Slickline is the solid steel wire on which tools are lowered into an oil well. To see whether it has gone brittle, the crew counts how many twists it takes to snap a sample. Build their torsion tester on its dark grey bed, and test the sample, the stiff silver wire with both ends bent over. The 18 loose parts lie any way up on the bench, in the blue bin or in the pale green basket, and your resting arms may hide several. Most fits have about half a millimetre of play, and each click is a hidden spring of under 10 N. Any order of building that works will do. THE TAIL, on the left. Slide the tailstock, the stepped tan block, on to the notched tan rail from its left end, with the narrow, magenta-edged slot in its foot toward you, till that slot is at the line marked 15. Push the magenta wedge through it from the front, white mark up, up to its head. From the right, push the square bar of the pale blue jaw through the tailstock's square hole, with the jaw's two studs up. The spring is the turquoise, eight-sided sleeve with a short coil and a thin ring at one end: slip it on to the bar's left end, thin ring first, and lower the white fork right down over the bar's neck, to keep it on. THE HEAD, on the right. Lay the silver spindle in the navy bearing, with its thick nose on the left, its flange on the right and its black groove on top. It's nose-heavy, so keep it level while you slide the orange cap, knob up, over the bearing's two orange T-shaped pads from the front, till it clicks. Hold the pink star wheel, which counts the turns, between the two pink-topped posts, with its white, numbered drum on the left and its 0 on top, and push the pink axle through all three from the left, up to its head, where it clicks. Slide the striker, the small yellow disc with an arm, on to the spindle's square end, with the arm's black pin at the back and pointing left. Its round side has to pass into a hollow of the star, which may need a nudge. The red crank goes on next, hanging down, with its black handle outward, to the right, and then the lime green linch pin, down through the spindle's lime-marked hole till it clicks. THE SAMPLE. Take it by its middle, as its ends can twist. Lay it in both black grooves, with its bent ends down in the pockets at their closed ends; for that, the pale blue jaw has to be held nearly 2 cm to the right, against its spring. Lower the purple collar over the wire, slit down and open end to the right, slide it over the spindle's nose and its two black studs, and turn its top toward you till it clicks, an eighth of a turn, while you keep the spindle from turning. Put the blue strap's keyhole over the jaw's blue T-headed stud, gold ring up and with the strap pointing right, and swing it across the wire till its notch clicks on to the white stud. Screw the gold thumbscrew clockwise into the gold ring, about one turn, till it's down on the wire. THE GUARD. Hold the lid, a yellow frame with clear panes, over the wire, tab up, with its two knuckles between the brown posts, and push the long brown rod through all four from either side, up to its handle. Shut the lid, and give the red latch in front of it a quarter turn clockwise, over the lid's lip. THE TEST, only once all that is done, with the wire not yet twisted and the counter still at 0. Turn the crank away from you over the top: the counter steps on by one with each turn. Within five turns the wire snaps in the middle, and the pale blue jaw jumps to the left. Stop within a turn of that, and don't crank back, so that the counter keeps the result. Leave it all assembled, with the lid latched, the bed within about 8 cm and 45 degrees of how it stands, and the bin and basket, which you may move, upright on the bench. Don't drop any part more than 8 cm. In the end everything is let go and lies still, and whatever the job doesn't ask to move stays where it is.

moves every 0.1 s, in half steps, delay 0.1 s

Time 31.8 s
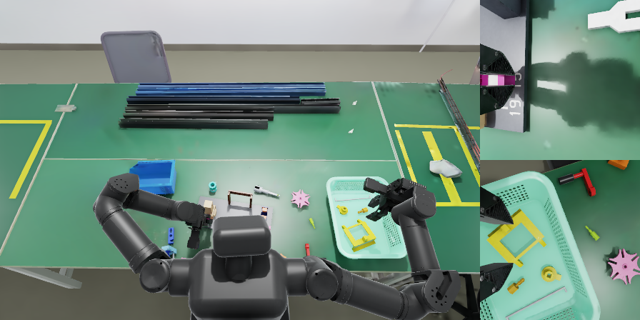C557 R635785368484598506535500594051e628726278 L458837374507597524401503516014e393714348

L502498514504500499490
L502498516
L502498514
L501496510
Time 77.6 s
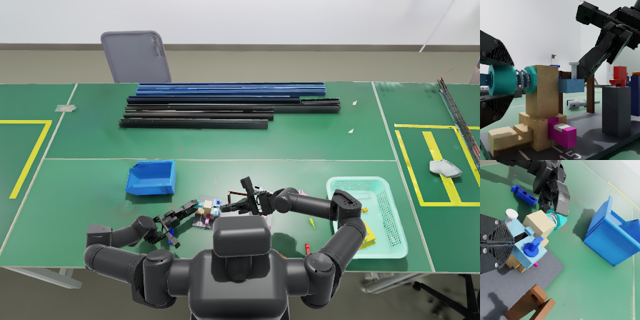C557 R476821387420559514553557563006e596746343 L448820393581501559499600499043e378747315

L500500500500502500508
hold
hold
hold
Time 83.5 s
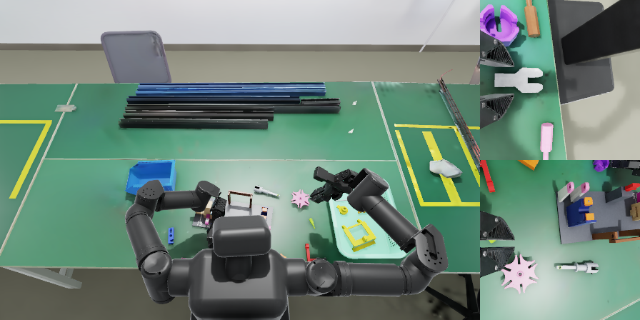C557 R578789386459591512528499596009e629715297 L471842341492587451401499515037e411744353

L500502498500500500463
L500500498500500500473
L500500498500500500484
L500500498500500500484
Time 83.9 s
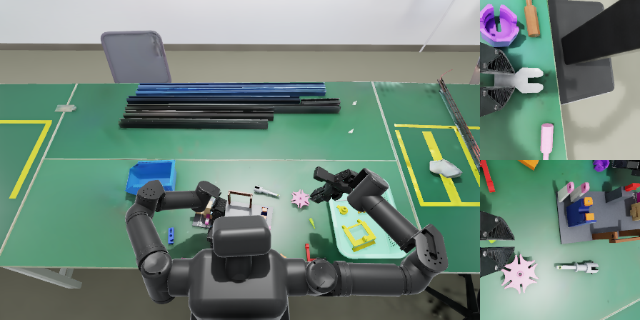C557 R578789386459591512528499596009e629715297 L471843341492587451401500515017e411743353

L500500500500500500484
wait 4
L498480500
L498460500
L496434513505506493490
L493418521510510487490
L481396539519522475490
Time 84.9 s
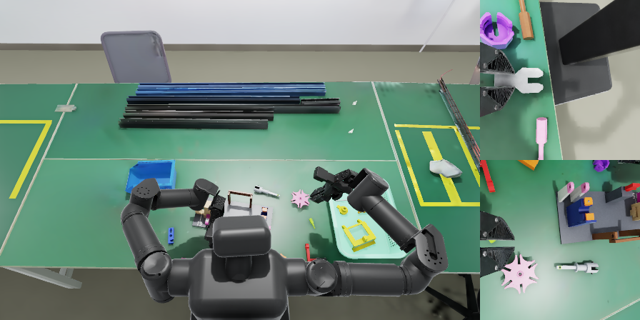C557 R578789386459591512528499596009e629715297 L470834341493588452402502517017e406739352

L474380552528532466490
L470374562533534459490e429410467
L468374563533536457490e434418458
L462400567535538457490
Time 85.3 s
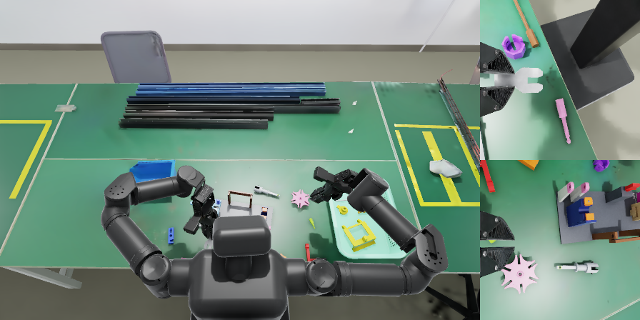C557 R578789386459591512528499596009e629715297 L465811350508595468411521541017e393725347

L465424569535538455490
L469458556528532464490
L476482547524526469490
L484494534519522473490
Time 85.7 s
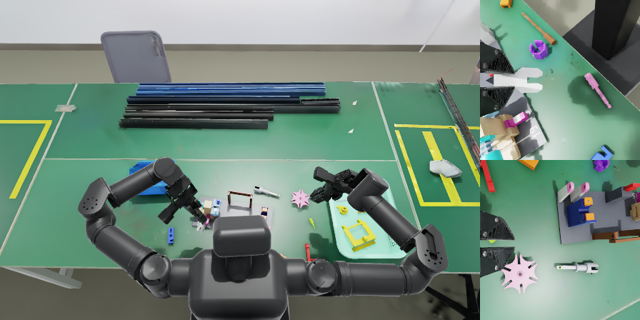C557 R578789386459591512528499596009e629715297 L458799363529594485433531567017e383722337

L483494528515518478490e470504455
L489496524516518480490e470486455
L485496522516518482490
L481496527517522478490
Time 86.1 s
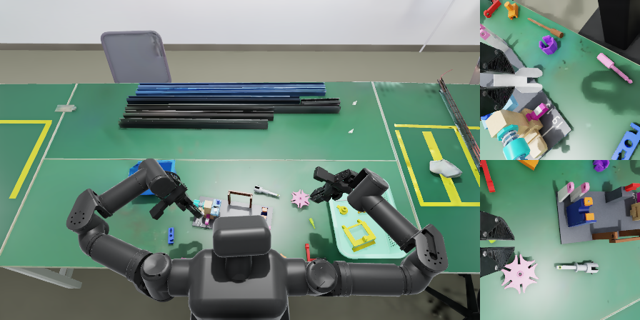C557 R578789386459591512528499596009e629715297 L454798370544589491450532581017e376724326

L478500533521526473490
L472502534522528469490
L470504534522530467490
L466506537520526469490
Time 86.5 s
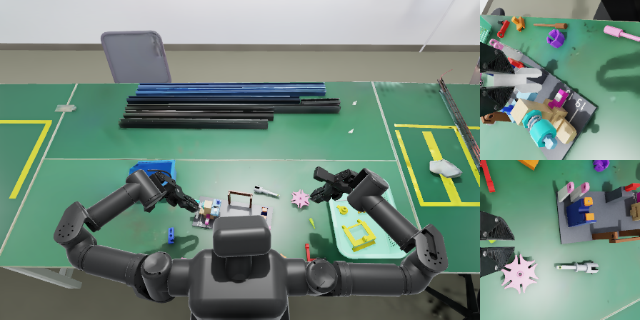C557 R578789386459591512528499596009e629715297 L451797377559580494473527592017e372724317

L468508536520524471490
L470506536519524473490
L470508536517522474490
L475506538517522474490
